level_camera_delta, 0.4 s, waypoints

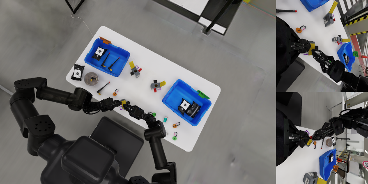R -102 1060 81, -73 53 42, 49 -1 87, 0. L -143 1057 102, 62 77 17, 27 0 -96, 0. Camera 1152, 0 98 17, 100 0 0

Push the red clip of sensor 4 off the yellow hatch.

R501504498499500499500 L490506496500500500500
